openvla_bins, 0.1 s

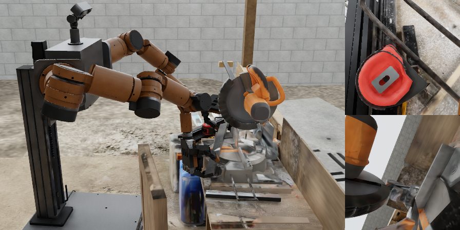R 198 218 1737, 100 4 2, 4 -77 -63, 39, tips -94 -77 145, -96 -115 151, -73 -134 150, -37 -90 43, -19 -109 35. L 284 69 2175, 15 94 30, 99 -13 -10, 37, tips -95 75 148, -105 126 149, -73 133 145, -37 90 43, -19 109 35. Camera 902, 0 -94 -34

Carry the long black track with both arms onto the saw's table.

128 128 128 128 128 128 87 128 128 128 126 126 128 126 125 128 128 128 128 128 128 128 128 129 128 130 126 134 59 128 128 128 128 128 128 128 128 128 128 128 128 128 128 128
